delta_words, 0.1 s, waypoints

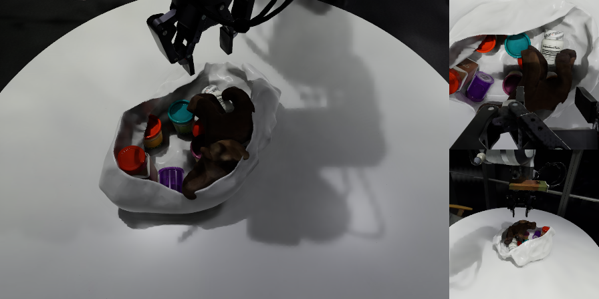R -24 359 330, -1 100 1, 80 0 60, 57. Camera 563, 0 89 46, 100 0 0

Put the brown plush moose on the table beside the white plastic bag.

R right 1 near 7 tipnear 1 ccw 1 tipright 1 open 1
